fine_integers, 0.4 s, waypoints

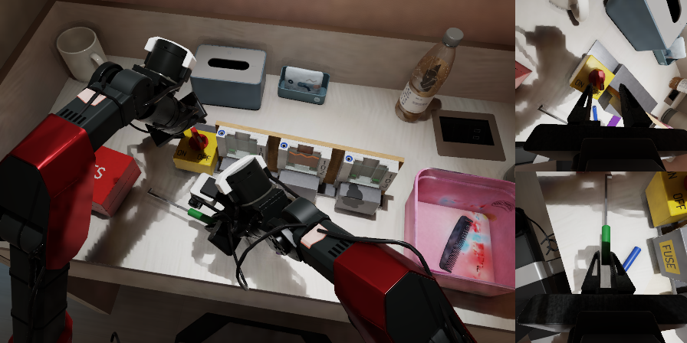R 294 127 49, 14 65 -75, 97 -26 -4, 14. L 451 205 108, 46 -12 -88, 55 -74 38, 41. Camera 46 -7 692, 49 10 -86, 21 -98 0
29350,12669,4860,-20505,-15528,-7425,1367,45078,20512,10846,26353,9633,5805,4085

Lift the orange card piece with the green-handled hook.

28514,9036,8923,-21909,-10462,-3542,0,38285,20217,14735,27308,2685,10120,4178
